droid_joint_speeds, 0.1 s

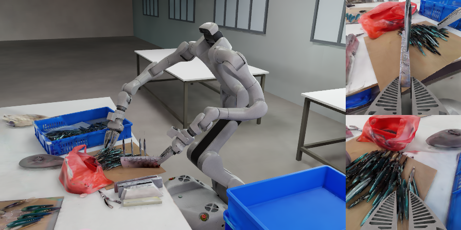R joints -10 -52 -63 -90 54 -35 9, 625 -142 36, 49 42 -77, 66 -75 0, 27. L joints 87 19 -1 -136 -3 51 -18, 411 173 42, 65 -29 -70, -41 -91 0, 25. Base. Camera 1010 1639 895, -40 -85 -34, -91 42 0

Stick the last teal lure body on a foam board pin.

[-0.02, 0.02, 0.00, 0.02, -0.01, 0.00, 0.01, 0.77, 0.00, 0.00, 0.00, 0.00, 0.00, 0.00, 0.00, 0.84, 0.000, 0.000, 0.00]
